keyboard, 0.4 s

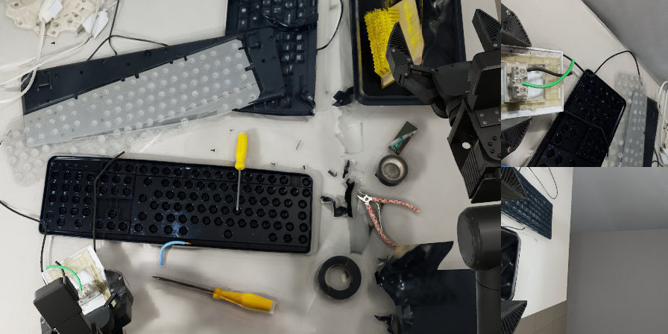R 256 856 457, -17 23 96, 98 0 18, 108. L -252 1042 94, -33 75 57, 86 -1 51, 85. Camera 1091, 0 96 26, 100 0 0

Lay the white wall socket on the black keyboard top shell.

L> d8 w88 e3 x14
